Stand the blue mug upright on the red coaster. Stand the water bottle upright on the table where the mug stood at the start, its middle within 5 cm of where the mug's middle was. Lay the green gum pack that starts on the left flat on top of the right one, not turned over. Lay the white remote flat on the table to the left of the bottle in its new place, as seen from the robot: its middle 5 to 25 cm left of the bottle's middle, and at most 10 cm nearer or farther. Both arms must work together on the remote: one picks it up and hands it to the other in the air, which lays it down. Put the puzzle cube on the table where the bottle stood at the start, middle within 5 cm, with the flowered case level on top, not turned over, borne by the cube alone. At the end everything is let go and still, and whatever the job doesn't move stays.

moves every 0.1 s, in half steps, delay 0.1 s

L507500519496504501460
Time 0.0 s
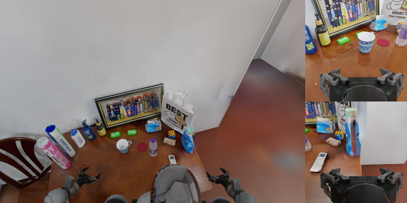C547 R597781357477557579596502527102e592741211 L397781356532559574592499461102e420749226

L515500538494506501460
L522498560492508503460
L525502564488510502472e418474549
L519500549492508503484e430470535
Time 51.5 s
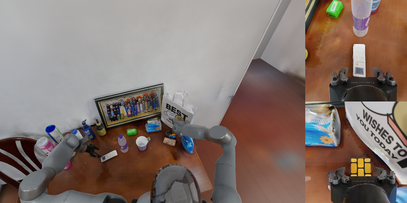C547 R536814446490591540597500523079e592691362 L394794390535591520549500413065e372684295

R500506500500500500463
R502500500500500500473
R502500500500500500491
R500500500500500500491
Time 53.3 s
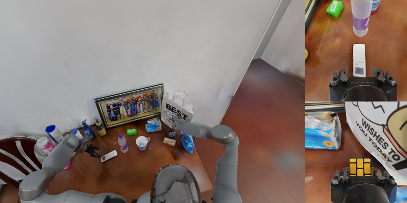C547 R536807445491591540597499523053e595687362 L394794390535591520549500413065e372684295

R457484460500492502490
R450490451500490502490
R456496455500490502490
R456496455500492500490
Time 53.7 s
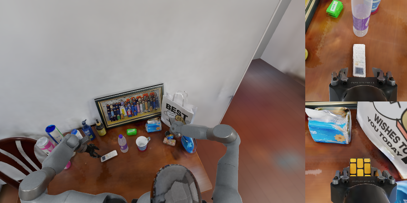C547 R528806437488591539596500529053e595685361 L394794390535591520549500413065e372684295

R454498453502492500490
R441498443500488502490e502510500
R465500463500492500490e506514499
R465500465500494502490
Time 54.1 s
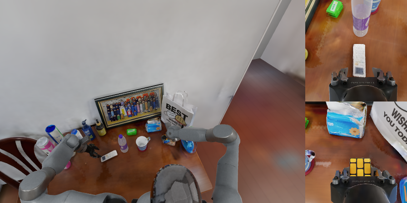C547 R519805428486591538594500534053e595685361 L394794390535591520549500413065e372684295

R460502456500492500490
R446502442500488500490
R461500462500492502490e500516502
R465502465500492502490e502524500
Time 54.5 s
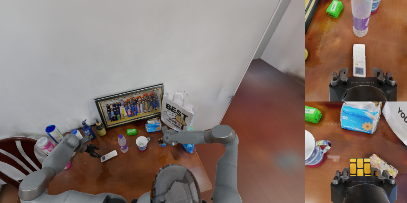C547 R513806420484591538592499539053e594686362 L394794390535591520549500413065e372684295

R460506456500492500490
R447508444500490500490
R443512443500490502490
R447518446500490502490e490542503
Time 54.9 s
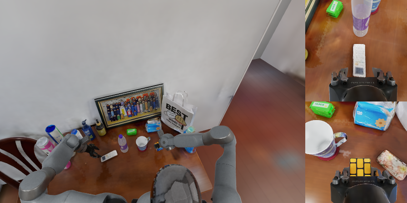C547 R505807412482591537590499544053e592690362 L394794390535591520549500413065e372684295

R465514461498492500490e500542500
R474522470
R480528483500496502490
R486532486
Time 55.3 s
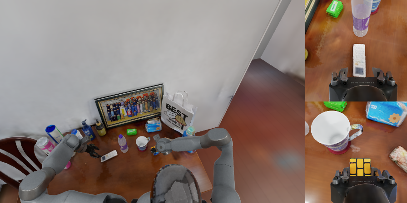C547 R498810405480591536588500548053e591696363 L394794390535591520549500413065e372684295

R499528496e505540495
R501518504e509538493
R500512500
R500504502502502500519
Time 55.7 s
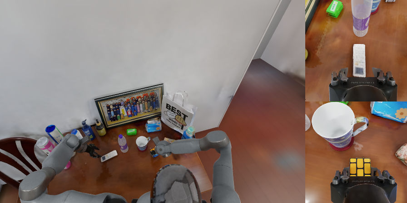C547 R497815403480591535587500549053e591702362 L394794390535591520549500413065e372684295

R499500504502502500519
R498500502500500500515
R496500499500500500505
hold
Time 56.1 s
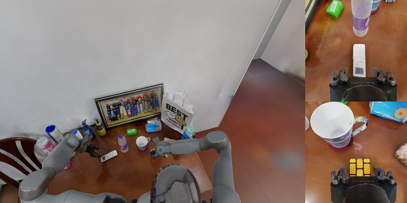C547 R497815404480591536587500549070e591703362 L394794390535591520549500413065e372684295

hold
hold
R500488498
R503476496
R505460495e523492495
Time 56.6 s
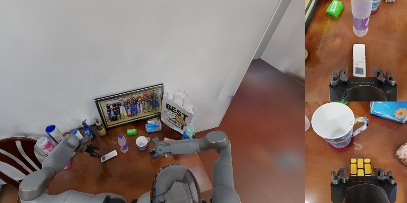C547 R497814403480591536587500548070e591702362 L394794390535591520549500413065e372684295

R505450493e527490494
R503450490
R501454490
R503474496
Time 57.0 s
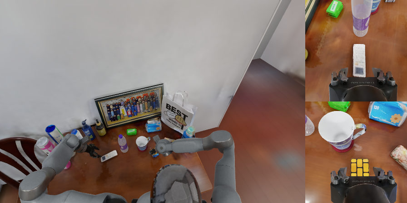C547 R498806402480591536588500548070e595700361 L394794390535591520549500413065e372684295

R500490498
hold
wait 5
R518500513498490498505
R535498527499478496505
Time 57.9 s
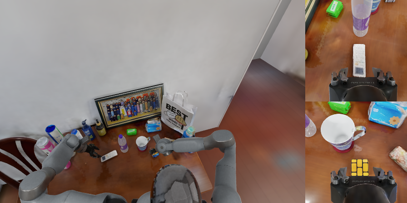C547 R498803401479591535586500550071e596698361 L394794390535591520549500413065e372684295

R556498546501474494509
R562498549499470492506
R567500552499470492500e511440495
R567498554499470492500e500434498
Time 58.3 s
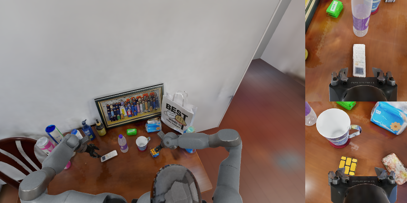C547 R507803408475593529573498568079e601692359 L394794390535591520549500413065e372684295

R571498555501470490500
R565500554501470490500
R565502552499470490500e479454503
R562502549499472492500e467450505
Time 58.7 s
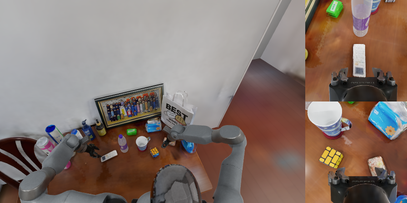C547 R519803416474594522554495584080e601682359 L394794390535591520549500413065e372684295

R545500541501482494500
R538504532501486494500
R527506524501484496500
R529504526501486496500e473484506
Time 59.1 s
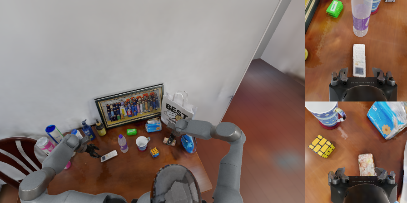C547 R527803423474595518541494591080e597676360 L394794390535591520549500413065e372684295

R525504524501488496500e471484506
R520502519503492496500
R512508514501496496500
R507512507
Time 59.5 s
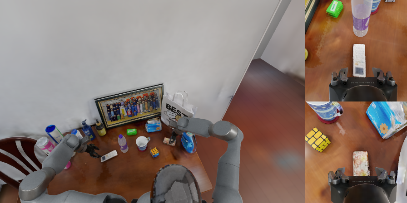C547 R531804426475595516534493594080e593675360 L394794390535591520549500413065e372684295

R505514507500496498500
R505514505
R505512507
R503512507500498500500
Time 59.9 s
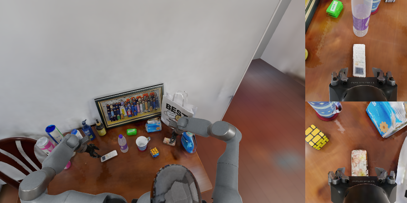C547 R532806428476596516532493594080e592676361 L394794390535591520549500413065e372684295

R504508503
R502506500
hold
hold
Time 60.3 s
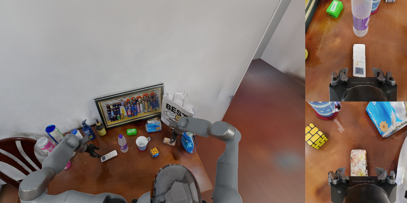C547 R532807428475596515532493595080e592677361 L394794390535591520549500413065e372684295

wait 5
R496518501
R493536503
R492554503
R491556505
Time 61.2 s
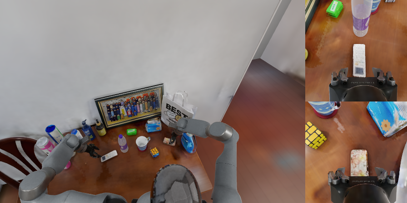C547 R531813429475596515531493595080e590681362 L394794390535591520549500413065e372684295

R495538503
R497524504e504532501
R497520508e506532501
R494514501500500502465
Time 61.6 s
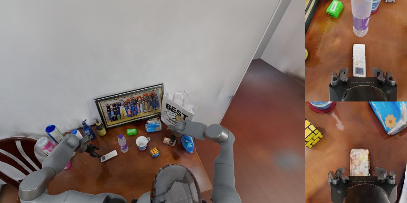C547 R530820429476596515531492595080e588687363 L394794390535591520549500413065e372684295

R498504502500500500465
R497498504500500500474
R498498502500500500490
R498498502500500502490
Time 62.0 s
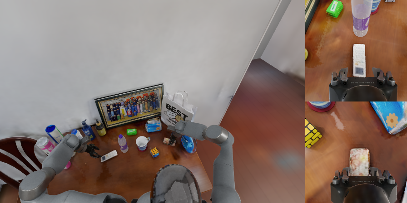C547 R530821429476596515531493595055e588689363 L394794390535591520549500413065e372684295

R498498500500500502490
R500490500
R500480502
R498460502
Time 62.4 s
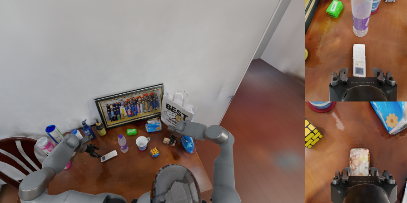C547 R530820429476596515531493595055e589688363 L394794390535591520549500413065e372684295

R498446502
R498462502
R498484500
R499500494
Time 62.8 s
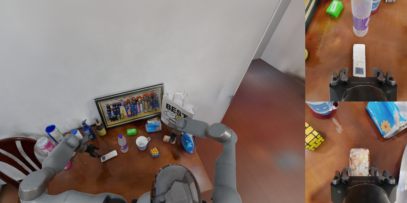C547 R530813430475596515531493595055e590684363 L394794390535591520549500413065e372684295

hold
hold
hold
R489486492500508500490
R478472483500514500490
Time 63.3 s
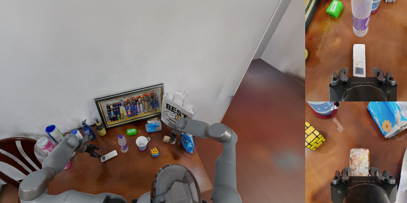C547 R530813429476596515532493594055e591683362 L394794390535591520549500413065e372684295

R456468467500522500490
R448472456500530500490
R459484462500516502490
R459486464500516502490e484476502
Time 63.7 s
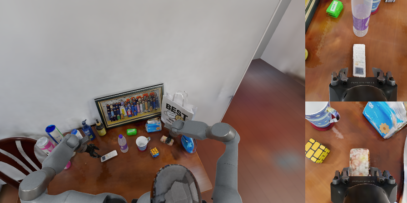C547 R522807423479596520548493587055e592680362 L394794390535591520549500413065e372684295

R457482464500530500490e473470502
R464486469500516500490
R463488464498516500490
R457484464500530500490e471484504
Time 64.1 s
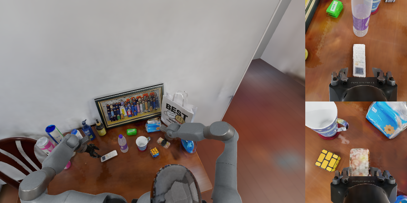C547 R516804418482596523562493578055e589677362 L394794390535591520549500413065e372684295

R456488466500516502490e467478503
R462490466500516498490
R463490464500530498490
R456490466500516502490
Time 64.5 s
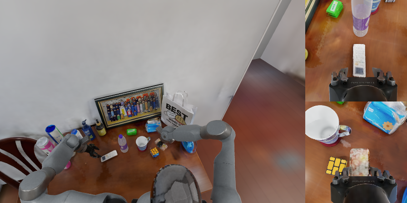C547 R508801411488596526578492563055e584675363 L394794390535591520549500413065e372684295

R458496466500514500490
R457500464500528500490
R447514458500520502490e482552512
R466528471500512500490e499570510
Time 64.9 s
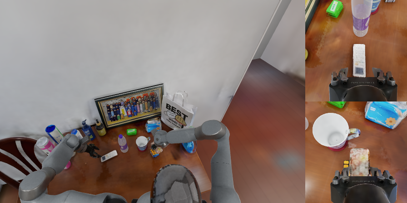C547 R501801405492596528585492552055e579676364 L394794390535591520549500413065e372684295

R484534482498508502490
R491526495
R498516502e510536501
R500512500e514538500
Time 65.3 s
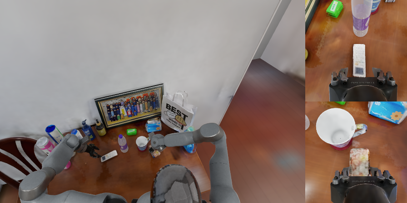C547 R498806403493596529587492549055e579686365 L394794390535591520549500413065e372684295

R498508498498500502516
R498502502500500500516
R499500504500500500513
hold
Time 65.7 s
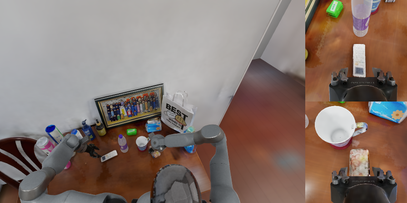C547 R498807402493596528587493549068e581689365 L394794390535591520549500413065e372684295

hold
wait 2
R498484498
R501468494
R501442492
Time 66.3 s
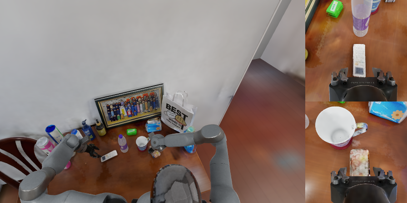C547 R498805402493596528587493549070e581688365 L394794390535591520549500413065e372684295

R503426490e533482493
R501412490e538482491
R500410486
R499420490
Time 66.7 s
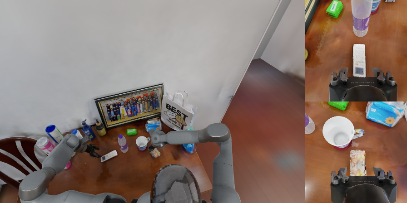C547 R499789399493596527587493548070e587683363 L394794390535591520549500413065e372684295

R501434494
R501466494e513494496
R500488498e508508499
R501502496
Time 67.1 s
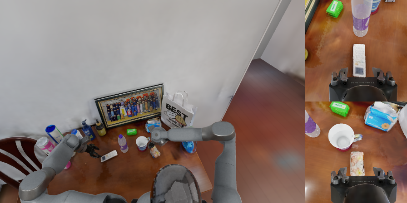C547 R499780399492596528587493549070e589678362 L394794390535591520549500413065e372684295

hold
hold
hold
hold
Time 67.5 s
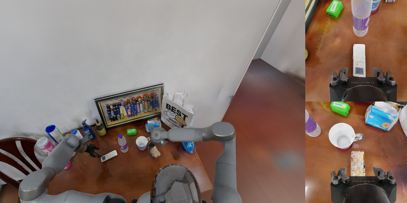C547 R499780399492596528587493549070e589679362 L394794390535591520549500413065e372684295

hold
hold
hold
hold
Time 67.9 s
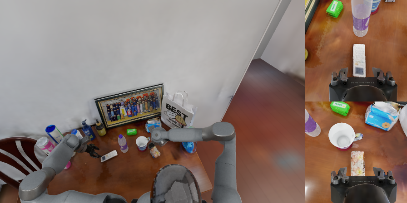C547 R499780399492596528587493549070e589679362 L394794390535591520549500413065e372684295

hold
hold
hold
hold
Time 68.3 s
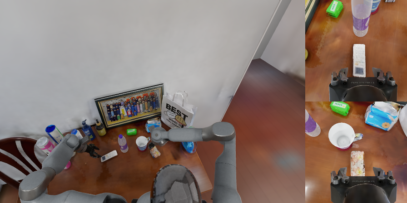C547 R499780399492596528587493549070e589679362 L394794390535591520549500413065e372684295

done
